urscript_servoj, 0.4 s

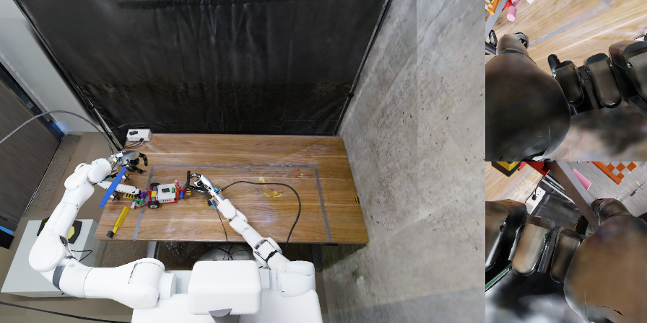R joints -31 7 -37 -40 -6 37 -9, 567 238 154, 1 100 -1, -100 1 6, 11, tips -24 -151 234, -24 -171 237, -7 -144 142, 13 -146 138, 32 -150 128. L joints -101 88 166 -92 -12 -14 -29, 562 415 307, -5 -33 -94, 99 14 -10, 33, tips -34 147 232, -34 189 233, -12 152 144, 5 158 133, 24 162 123. Camera -106 -29 1373, 55 -2 -83, -2 -100 2
servoj([-0.5484, 0.1194, -0.6545, -0.6913, -0.0984, 0.6511, -0.1519]) # right
rq_move(226) # right
set_thumb([-0.024, -0.151, 0.234]) # right
set_index([-0.024, -0.171, 0.237]) # right
set_middle([-0.007, -0.144, 0.142]) # right
set_ring([0.013, -0.146, 0.138]) # right
set_little([0.032, -0.150, 0.128]) # right
servoj([-1.7591, 1.5384, 2.8938, -1.6010, -0.2091, -0.2367, -0.4974]) # left
rq_move(166) # left
set_thumb([-0.034, 0.147, 0.232]) # left
set_index([-0.034, 0.189, 0.233]) # left
set_middle([-0.012, 0.152, 0.144]) # left
set_ring([0.005, 0.158, 0.133]) # left
set_little([0.024, 0.162, 0.123]) # left

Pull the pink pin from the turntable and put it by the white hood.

servoj([-0.4899, 0.1080, -0.6851, -0.6881, -0.0843, 0.5938, -0.1200]) # right
rq_move(255) # right
rq_move(160) # left
set_index([-0.034, 0.188, 0.233]) # left
